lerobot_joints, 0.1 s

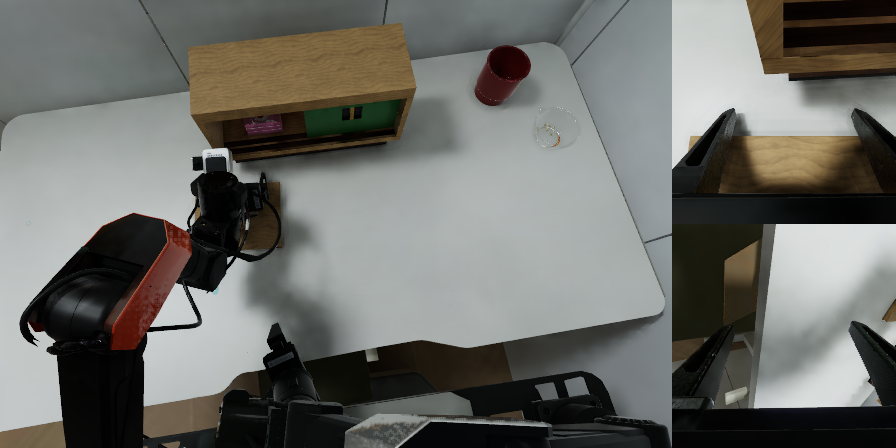R joints 79 141 -84 17 -32 -33, 162 107 15, 49 14 -86, 82 26 51, 95. L joints -21 139 -54 -53 16 -10, 487 178 11, 82 -3 -57, -4 -100 1, 93. Camera 178 25 685, 28 -3 -96, -12 -99 0
{"right_j1.pos": 79.3, "right_j2.pos": 140.7, "right_j3.pos": -83.9, "right_j4.pos": 16.9, "right_j5.pos": -31.6, "right_j6.pos": -33.4, "right_grip.pos": 100, "left_j1.pos": -21.3, "left_j2.pos": 138.7, "left_j3.pos": -54.3, "left_j4.pos": -53.4, "left_j5.pos": 16.3, "left_j6.pos": -10.3, "left_grip.pos": 98}

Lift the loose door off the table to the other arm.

{"right_j1.pos": 79.4, "right_j2.pos": 140.8, "right_j3.pos": -83.6, "right_j4.pos": 16.4, "right_j5.pos": -31.3, "right_j6.pos": -33.1, "right_grip.pos": 100, "left_j1.pos": -22.3, "left_j2.pos": 134.0, "left_j3.pos": -50.9, "left_j4.pos": -45.0, "left_j5.pos": 18.1, "left_j6.pos": -14.5, "left_grip.pos": 98}
